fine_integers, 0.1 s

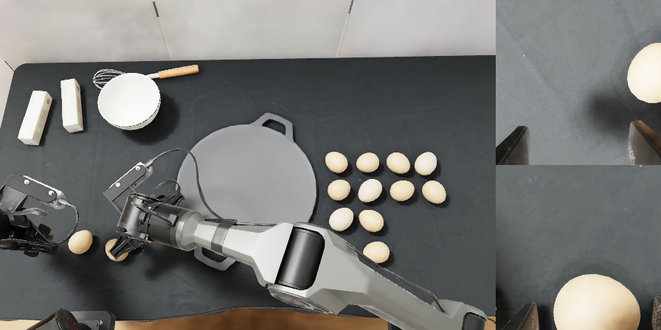R 216 202 27, 18 17 -97, 69 -72 0, 63. L 188 401 96, 16 2 -99, -40 -91 -8, 56. Camera -2 -8 866, 38 2 -92, -1 -100 -2
21641,20177,2698,-28110,-11254,-3545,6289,18801,40115,9641,-30161,6335,-2295,5621

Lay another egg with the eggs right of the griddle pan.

22076,20208,2059,-28130,-11095,-3598,6264,18782,40103,9627,-30166,6336,-2288,5674
